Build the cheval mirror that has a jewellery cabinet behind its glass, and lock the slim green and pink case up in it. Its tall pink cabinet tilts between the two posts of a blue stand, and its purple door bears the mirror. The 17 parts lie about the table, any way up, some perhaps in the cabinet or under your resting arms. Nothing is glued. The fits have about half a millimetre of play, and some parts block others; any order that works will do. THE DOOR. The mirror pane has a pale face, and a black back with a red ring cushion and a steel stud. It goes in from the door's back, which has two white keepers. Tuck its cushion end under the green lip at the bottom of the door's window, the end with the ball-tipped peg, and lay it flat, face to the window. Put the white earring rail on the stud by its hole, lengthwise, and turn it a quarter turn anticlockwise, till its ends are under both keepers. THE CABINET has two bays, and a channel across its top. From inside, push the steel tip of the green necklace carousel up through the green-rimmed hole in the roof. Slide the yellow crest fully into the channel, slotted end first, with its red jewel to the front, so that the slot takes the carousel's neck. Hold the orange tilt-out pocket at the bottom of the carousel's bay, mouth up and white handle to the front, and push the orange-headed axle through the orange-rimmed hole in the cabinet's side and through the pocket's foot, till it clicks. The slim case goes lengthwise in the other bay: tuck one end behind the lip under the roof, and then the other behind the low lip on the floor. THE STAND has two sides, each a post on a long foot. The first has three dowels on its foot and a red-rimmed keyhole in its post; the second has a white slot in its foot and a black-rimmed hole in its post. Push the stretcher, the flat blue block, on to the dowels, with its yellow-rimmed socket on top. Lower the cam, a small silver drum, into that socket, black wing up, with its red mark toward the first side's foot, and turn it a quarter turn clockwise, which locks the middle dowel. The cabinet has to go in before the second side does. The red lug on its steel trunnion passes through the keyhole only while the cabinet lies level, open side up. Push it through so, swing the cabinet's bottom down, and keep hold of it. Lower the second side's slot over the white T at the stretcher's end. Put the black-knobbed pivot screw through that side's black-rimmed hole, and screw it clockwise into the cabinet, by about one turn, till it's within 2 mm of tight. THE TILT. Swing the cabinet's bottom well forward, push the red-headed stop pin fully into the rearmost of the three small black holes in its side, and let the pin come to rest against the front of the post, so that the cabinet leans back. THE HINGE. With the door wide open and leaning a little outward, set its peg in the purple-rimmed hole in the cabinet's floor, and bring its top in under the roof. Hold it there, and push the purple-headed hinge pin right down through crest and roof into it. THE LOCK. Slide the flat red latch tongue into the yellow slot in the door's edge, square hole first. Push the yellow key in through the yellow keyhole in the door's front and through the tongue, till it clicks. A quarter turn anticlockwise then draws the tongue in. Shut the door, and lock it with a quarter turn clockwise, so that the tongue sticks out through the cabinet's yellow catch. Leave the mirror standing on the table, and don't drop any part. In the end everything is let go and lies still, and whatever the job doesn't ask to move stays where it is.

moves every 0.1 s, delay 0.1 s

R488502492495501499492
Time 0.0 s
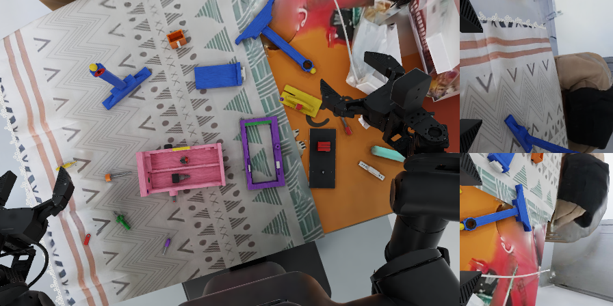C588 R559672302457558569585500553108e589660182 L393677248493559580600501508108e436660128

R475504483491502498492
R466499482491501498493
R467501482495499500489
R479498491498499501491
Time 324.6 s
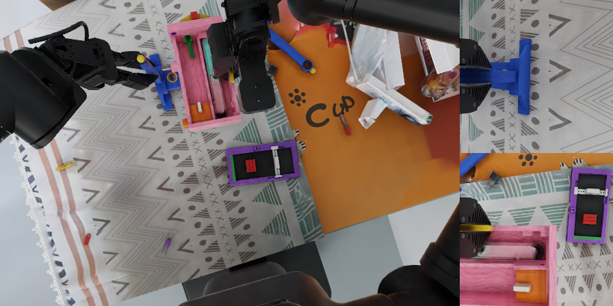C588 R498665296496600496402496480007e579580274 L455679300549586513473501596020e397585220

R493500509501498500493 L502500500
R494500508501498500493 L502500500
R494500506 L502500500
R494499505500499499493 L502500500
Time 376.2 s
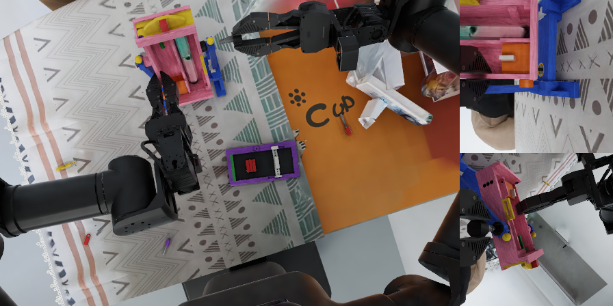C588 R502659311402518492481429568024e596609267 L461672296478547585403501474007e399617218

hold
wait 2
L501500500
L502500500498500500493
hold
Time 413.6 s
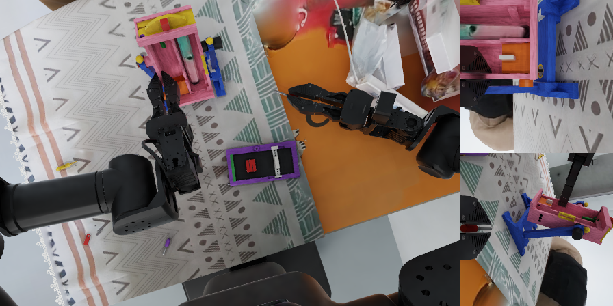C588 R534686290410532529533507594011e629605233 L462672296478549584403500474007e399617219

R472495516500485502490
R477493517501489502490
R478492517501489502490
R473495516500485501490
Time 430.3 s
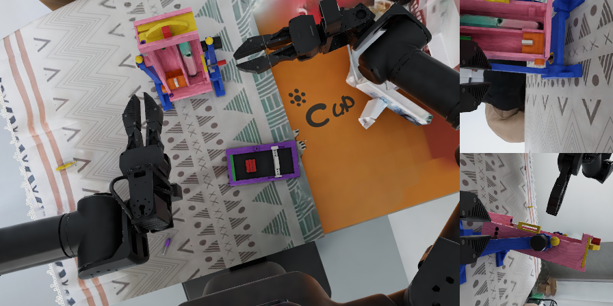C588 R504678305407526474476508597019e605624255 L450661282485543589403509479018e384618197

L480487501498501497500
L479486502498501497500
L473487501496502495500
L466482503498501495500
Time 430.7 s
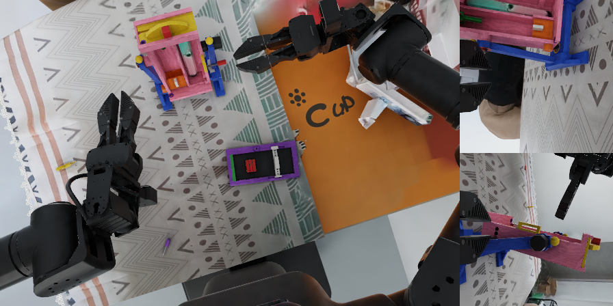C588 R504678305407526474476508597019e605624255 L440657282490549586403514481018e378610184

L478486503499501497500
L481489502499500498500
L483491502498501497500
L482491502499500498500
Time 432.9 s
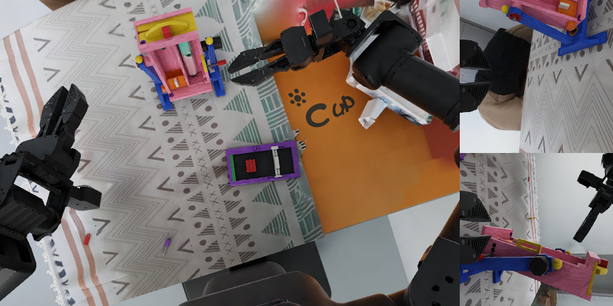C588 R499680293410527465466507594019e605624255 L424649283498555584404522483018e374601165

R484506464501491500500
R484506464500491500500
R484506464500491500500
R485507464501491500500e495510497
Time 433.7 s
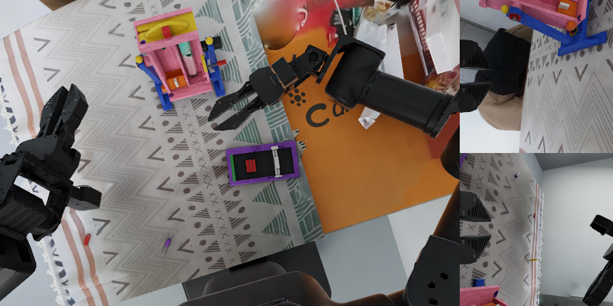C588 R488685266421529446444504583019e602629255 L424649283498555584404522483018e374601165

R484506464500491500505
R484505464500491500500
R485506464501491500500
R485505464501491500500
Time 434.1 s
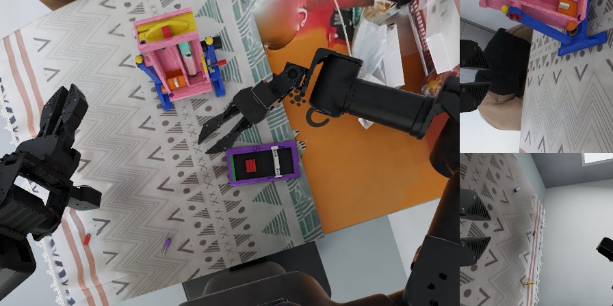C588 R483688252429530437434503575024e598632255 L424649283498555584404523483018e374601165

R485505465501492500500
R484505465501491500500e488513498
R485505464501491500500e486514497
R484503464501492501500
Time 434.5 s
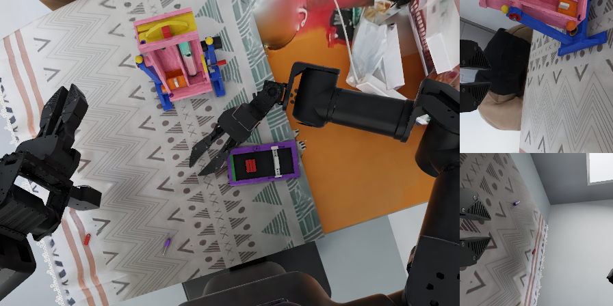C588 R477691238437531429426502567024e593636255 L424649283498555584404523483018e374601165

R485504465501491501500
R485505464501491500500
R485506464501491500500
R485505464501491500500
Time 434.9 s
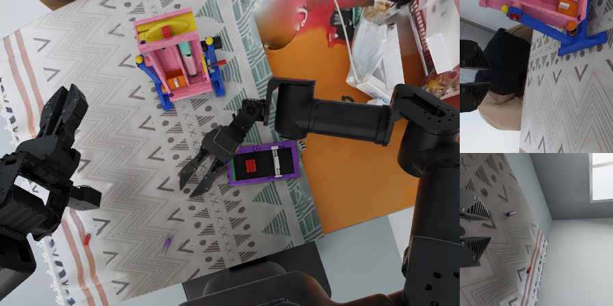C588 R472693225445533423418501558024e586640255 L424649283498555584404523483018e374601165

R485505464501491500500
R487504468501492500500
R491503479501494500500e487510495
R493503483501495500505e489509495
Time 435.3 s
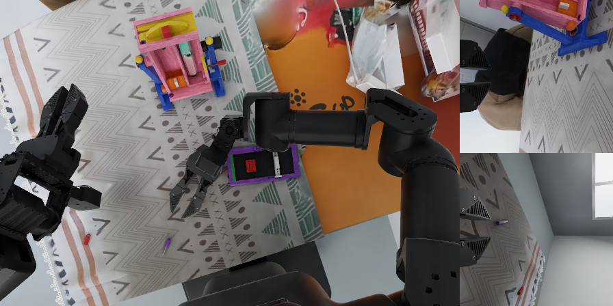C588 R467695213455534418412500548024e579644255 L424649283498555584404523483018e374601165

R492502484500496500505
R493502483500496500500
R495503486501497500500
R495502488501497500500
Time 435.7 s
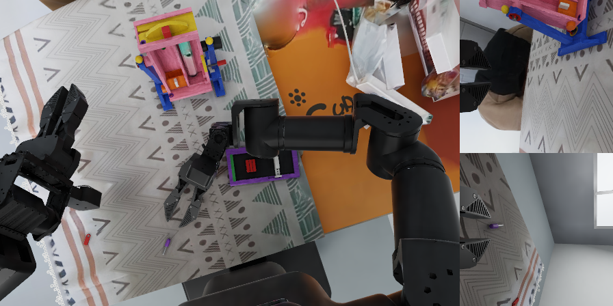C588 R465696207458535416410500545028e575646254 L424649283498555584404523483018e374601165

R496501490
R496501492
R497502493500498500500
R497501491
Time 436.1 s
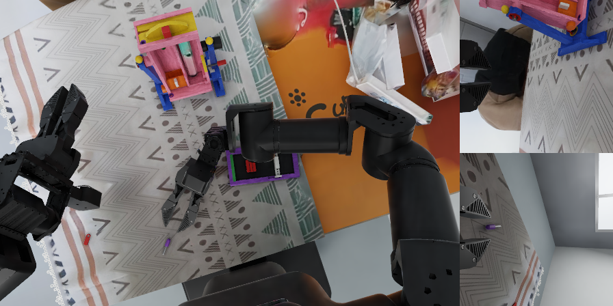C588 R463696204460535415409500543029e573647254 L424649283498555584404523483018e374601165

R497502491500498500500
R498501493
R499501496
R500501498
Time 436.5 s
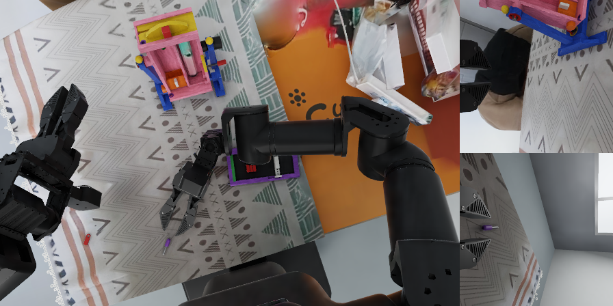C588 R463696203461535415409500541029e571647254 L424649283498555584404523483018e374601165

R499500498
R499500498
R500500498
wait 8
R494505488501498500500
R489510476
R490509474
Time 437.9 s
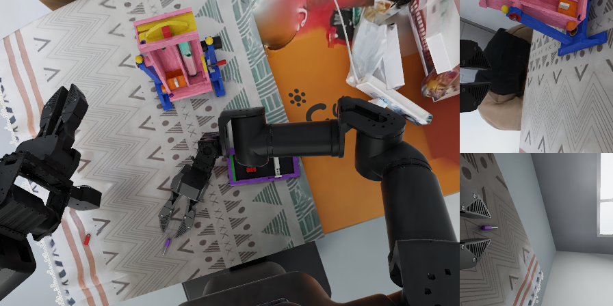C588 R460698198463536414408499540029e569648253 L424649283498555584404523483018e374601165

R494509479500499499500
R494508485
R494506487
R497504493
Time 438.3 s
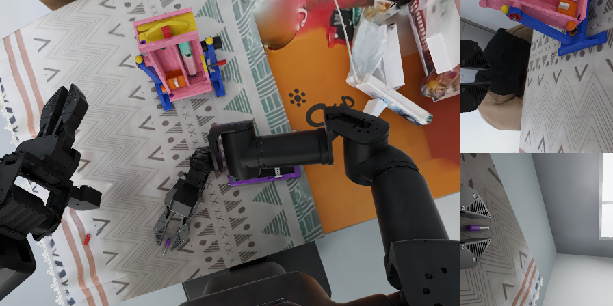C588 R458701191464536414408500539029e565651251 L424649283498555584404523483018e374601165

R500501498
R500501501500500500471
R500501501500500500471
R500501501500500500480
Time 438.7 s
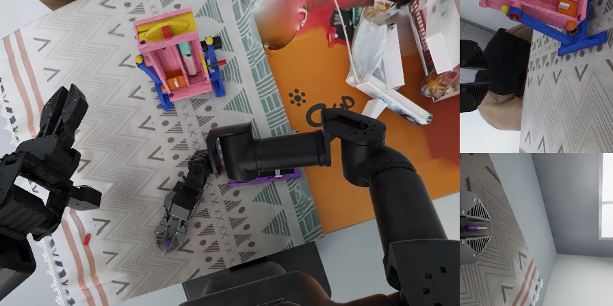C588 R458701190464536414408500539009e565651250 L424649283498555584404523483018e374601165

R500500501500500500491
R500500500500500500491
R500500500500500500491
R500491501
R500483501
R500478502
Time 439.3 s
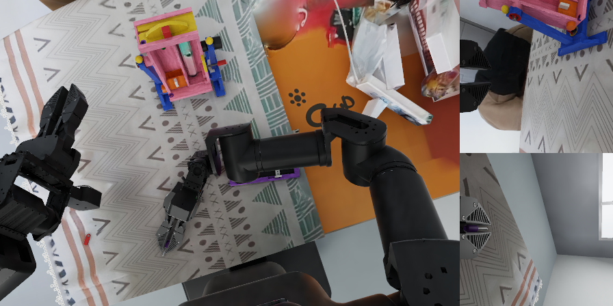C588 R458698189465536414408500538009e565650251 L424649283498555584404523483018e374601165

R500478503e508497503
R500486503e505500500
R499495502
hold
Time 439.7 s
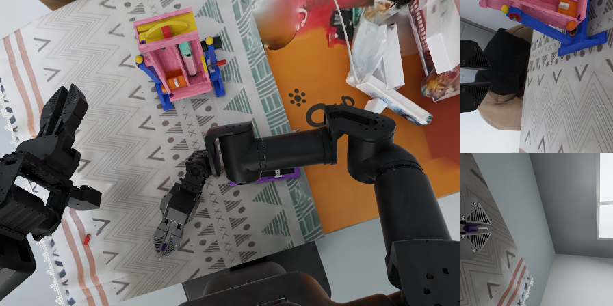C588 R458693190464536414408500538009e568649252 L424649283498555584404523483018e374601165

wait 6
R495500515499506500491
R490499529498513501491
R490499530498513501491
R491499528498512501491
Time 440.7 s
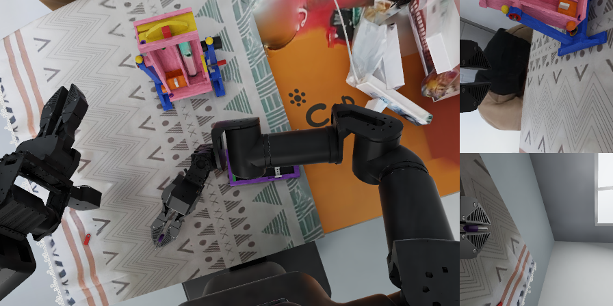C588 R455693199453534419413500550009e571649251 L424649283498555584404523483018e374601165

R487498531498514502491
R490500528498512501491
R493511520498509501491e504508489
R493522518499508501491e499512485
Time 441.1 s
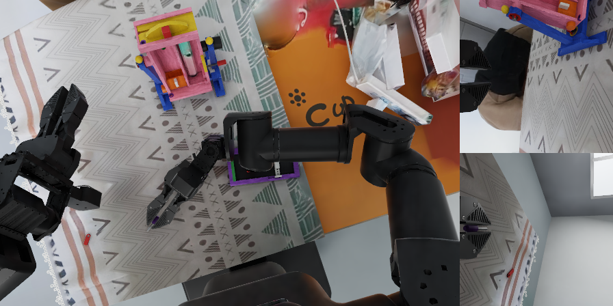C588 R451694210440532427423499563009e574650249 L424649283498555584404523483018e374601165

R496522509499505500491
R497514501
R497505499500500501514
R498501498499499501513
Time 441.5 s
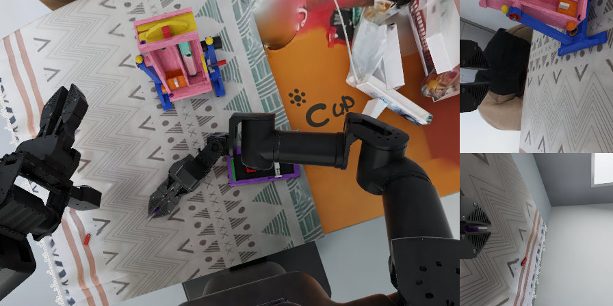C588 R450701213436532430426500567010e574653246 L424649283498555584404523483018e374601165

R499498498499499501511
R499498498
R499498498
R499498499
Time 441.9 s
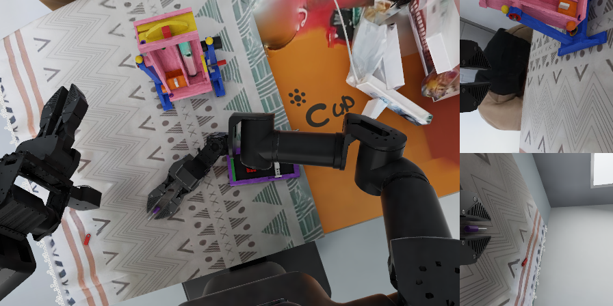C588 R450702212437531429425500566021e574653246 L424649283498555584404523483018e374601165

R499498499
R498498499
R504495505
R510492511
R508494511
R506494509
R506493507
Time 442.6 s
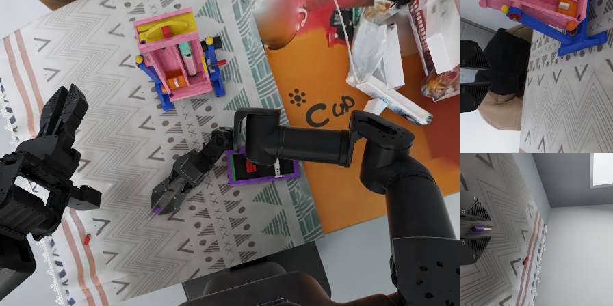C588 R453700216437531429425500566021e576652247 L424649283498555584404523483018e374601165

R506494510
R505494508
R504495506
R504495505
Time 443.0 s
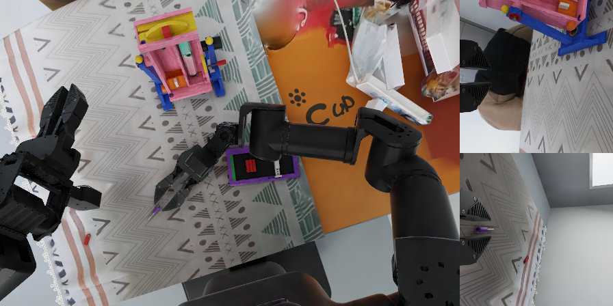C588 R456699219437531429425500566021e578651248 L424649283498555584404523483018e374601165

R504495505
R503495505
R502496504
R501496502
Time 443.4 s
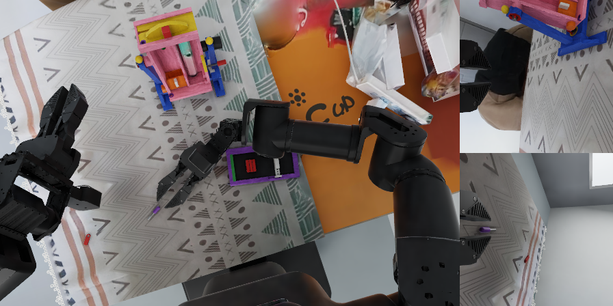C588 R457698221437531429425500566021e579650248 L424649283498555584404523483018e374601165

R500497501
R500497500
R499497500
R499497500
R499497500
R499498500
R499498500
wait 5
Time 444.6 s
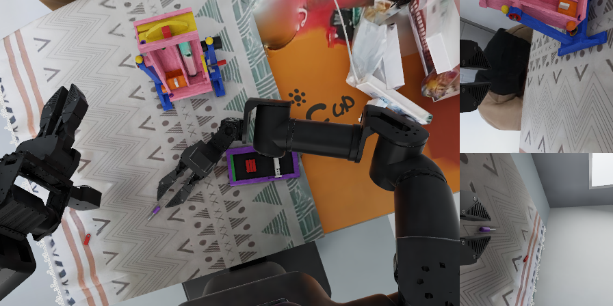C588 R458697221437531429425500566021e582648249 L424649283498555584404523483018e374601165

hold
R511498505504504493500
R522497509507507487500
R529495510509507485505
R528495509509508485505
R528494509509508485507
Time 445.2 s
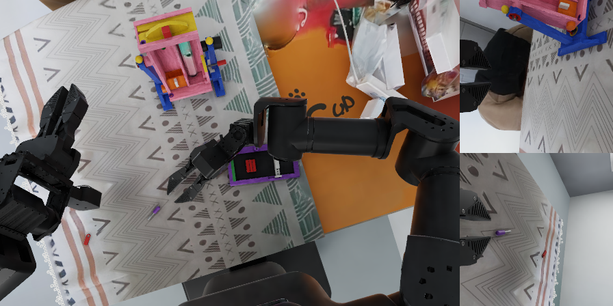C588 R467697225438551441435507575025e592640252 L424649283498555584404523483018e374601165

R529494509508507485505
R527493511508507486506
R527494512509508486500e510489502
R527494511509508485505e504493502
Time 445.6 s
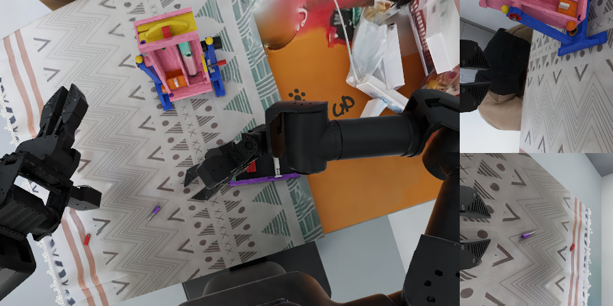C588 R479696230446571455446511583031e598633255 L424649283498555584404523483018e374601165

R526493509508508485500
R525493511509508486505
R524493511509508486500
R524493510509507486505
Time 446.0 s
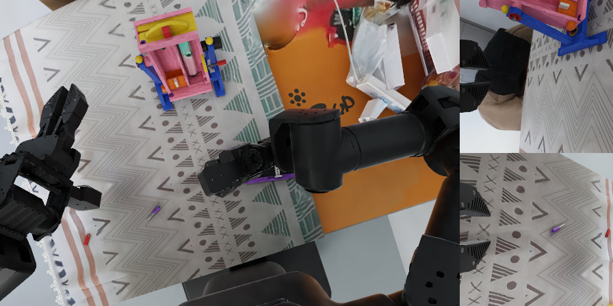C588 R491695234460587471460512591036e595632257 L424649283498555584404523483018e374601165

R523492511509507486500
R522492510508508486505
R527492517510509484500e473459536
R532492518511509482505e475449536
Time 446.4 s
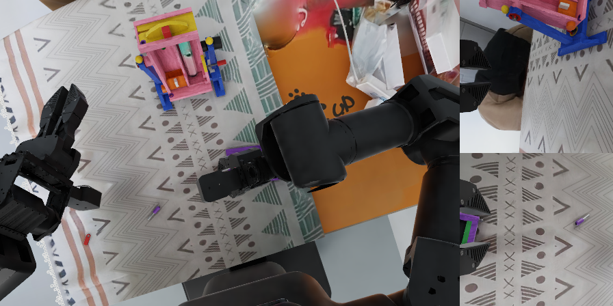C588 R499693236472594482470510595041e587628263 L424649283498555584404523483018e374601165

R532492519510509482500e478444534
R530493520510509483500e482446528
R520497518507506489500e489461517
R513500511504502493500
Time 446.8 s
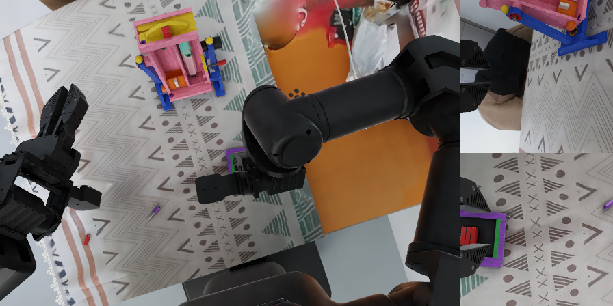C588 R508691241488599493481505598044e581614272 L424649283498555584404523483018e374601165

R511500506504502494500
R509499504503502495500
R508500503502502496500
R507500504503502496500e494482505
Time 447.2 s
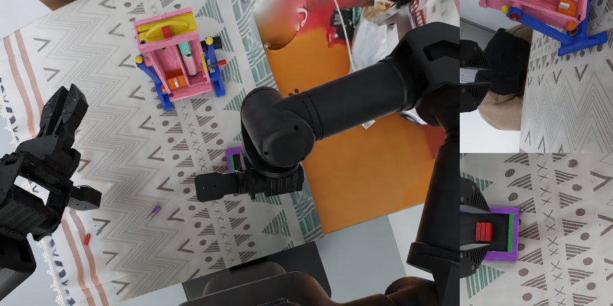C588 R511690243495600497485502599044e578607274 L424649283498555584404523483018e374601165

R507500503502502496500e493481505
R508499504502501496500
R506500502502501497500
R503500501
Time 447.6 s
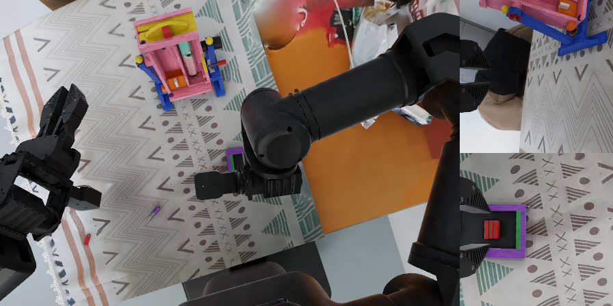C588 R514690244499600500487500599044e577603275 L424649283498555584404523483018e374601165

hold
hold
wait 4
R500514500
R500527500
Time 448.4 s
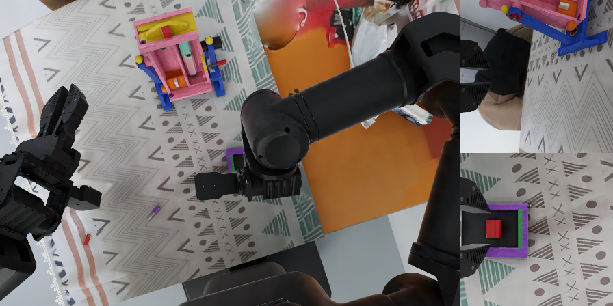C588 R514692244499600501487499599044e576604275 L424649283498555584404523483018e374601165

R502529497
R502524497
R501519498
R501516498
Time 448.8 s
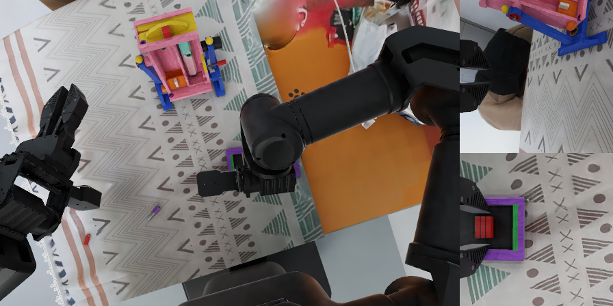C588 R514701244500600501488499599044e576610274 L424649283498555584404523483018e374601165

R501509499e500500500
R501503499e500496501
R500500502500500501460
R500500500500500501460
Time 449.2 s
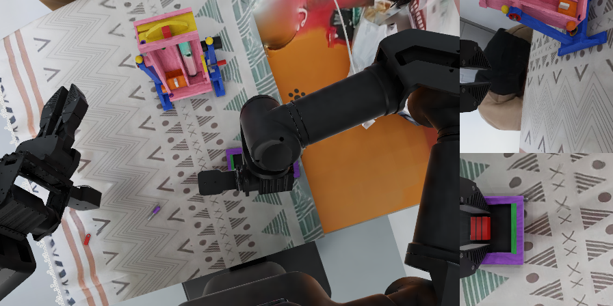C588 R514704243500600500487500599035e576611274 L424649283498555584404523483018e374601165

R500500501500500500465
R500501501500500500469
R500501501500500500468
R501501501500500500468
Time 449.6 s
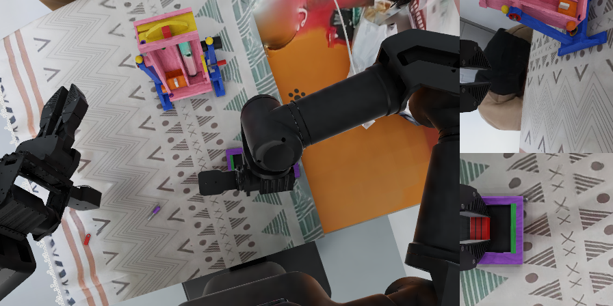C588 R514703244499600500487500599032e576610274 L424649283498555584404523483018e374601165

R501492501
R500483501
R499478502
R499478503
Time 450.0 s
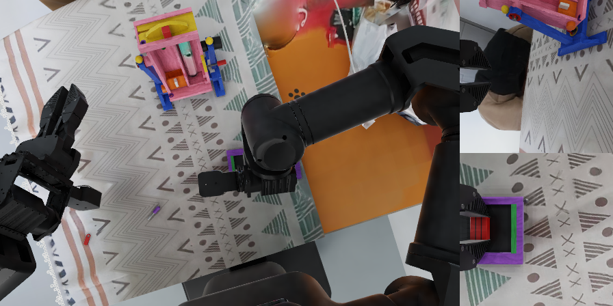C588 R514698243500600499487501599032e577608275 L424649283498555584404523483018e374601165

R499487503
R498495503e499492502
R499499502e499495501
hold
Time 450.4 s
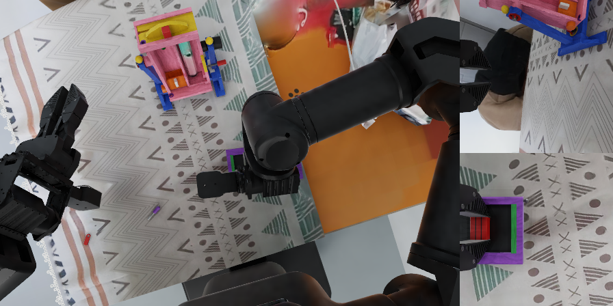C588 R514695244499600500488500599032e577604275 L424649283498555584404523483018e374601165

hold
hold
R495491507505503506490
R490482513509507512490
R489477516510509515490
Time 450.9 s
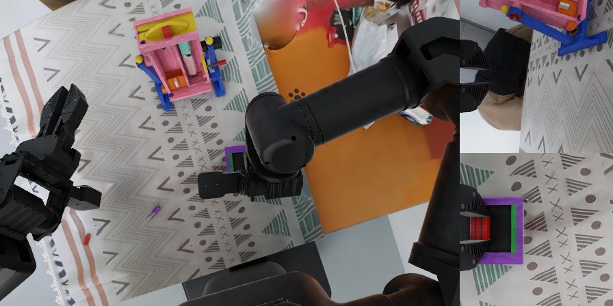C588 R512692246491599506492493599032e581603274 L424649283498555584404523483018e374601165

R490477516511509515490
R491477516511509514490
R491479515510508514490
R492479517511508514490
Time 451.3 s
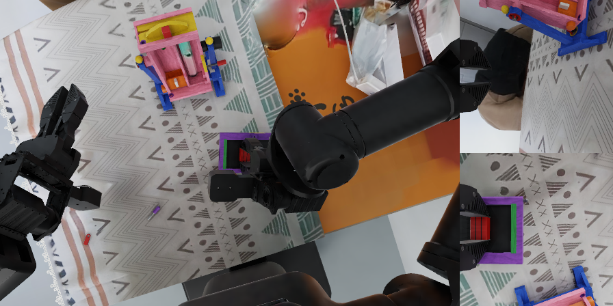C588 R507682253473593524508477597032e593603270 L424649283498555584404523483018e374601165

R494480516512508514490
R495480516513507513490
R496481516512507512490
R496481516513506512490
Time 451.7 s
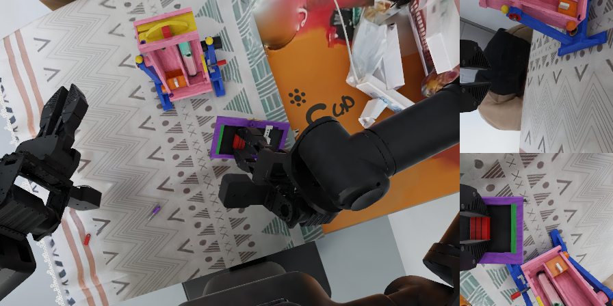C588 R504674261459580545524462589032e601605265 L424649283498555584404523483018e374601165

R498481516514506512490e517516485
R500481513514505511490e515517485
R501481513514505511490
R501480513515504510490
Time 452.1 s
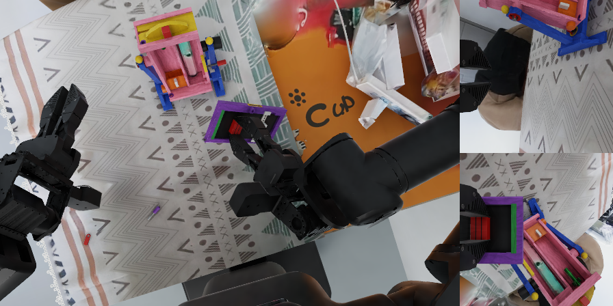C588 R503664269450558564538448577032e607610260 L424649283498555584404523483018e374601165

R503482512515504508490
R503481511516503508490
R504481510517502507490
R505482509517500505490
